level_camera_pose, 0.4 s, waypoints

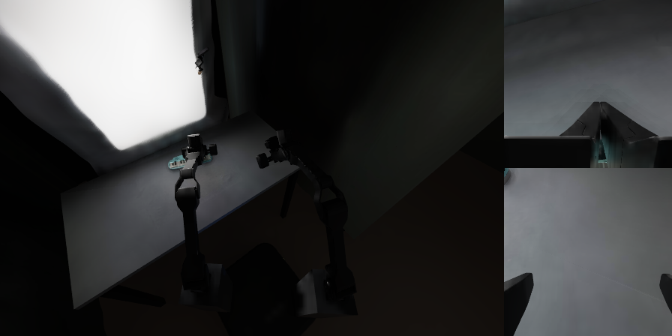R 65 732 648, -46 71 54, 82 12 56, 86. L -304 830 800, -12 57 81, 99 0 14, 0. Camera 863, -1 78 62, 100 1 0
R516683412454571554582512556086 L424708450488557581599500514000

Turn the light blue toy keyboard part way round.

R517683412454571554582511555086 L426709444489562578599500514000
